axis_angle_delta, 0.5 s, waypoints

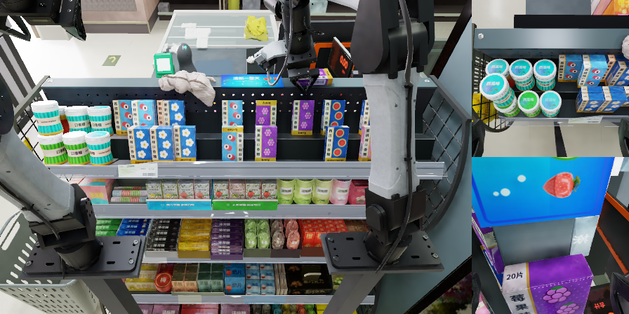R 400 -177 160, 16 -25 -96, 99 0 16, 98. L 275 323 325, 50 0 -87, -1 -100 -1, 98. Camera -279 4 551, 71 -2 -70, -2 -100 0

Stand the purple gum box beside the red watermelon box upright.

right position: 0.0 0.0 -0.1; rotation: 0.80 0.10 0.59 0.1; gripper: 5.8
left position: 0.0 0.0 0.0
